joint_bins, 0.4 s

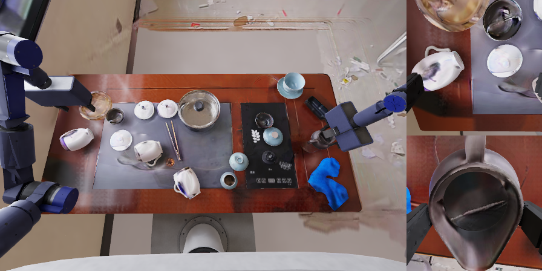R joints -62 31 62 -107 56 86 -74, 404 -492 63, 0 0 -100, 97 23 0, 60. L joints 38 89 -75 -94 -12 128 -18, 475 409 194, 0 0 -100, -1 -100 0, 82. Base. Head 0 72. Camera 177 1 780, 32 -1 -95, -2 -100 0

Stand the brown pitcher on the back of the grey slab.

137 122 131 111 137 145 139 171 128 128 128 128 128 128 128 255 128 128 128 128 128
